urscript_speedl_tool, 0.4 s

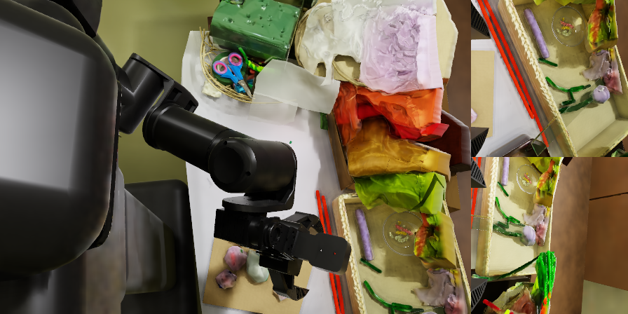R 168 682 -122, 77 61 18, 23 1 -97, 94. L 142 805 38, 52 83 -17, -32 0 -95, 94. Camera 922, 0 96 29, 100 0 0

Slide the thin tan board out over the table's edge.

speedl(in_tool([0.000, 0.000, 0.000, 0.00, 0.00, 0.00]), a=5) # right
rq_move(0) # right
speedl(in_tool([-0.026, 0.042, 0.127, -0.04, -0.64, 0.03]), a=5) # left
rq_move(103) # left
